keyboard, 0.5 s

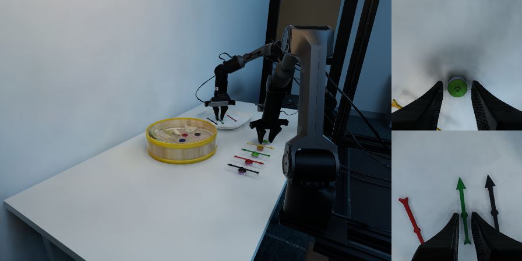R 114 379 1069, 0 100 1, -98 0 -18, 16. L 266 379 824, -3 99 15, 98 0 18, 34. Camera 399, 0 38 92, 100 0 0

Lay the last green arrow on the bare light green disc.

R> d2 r26 s2 e2 x16 L> a74 r63 k1 q2 x1
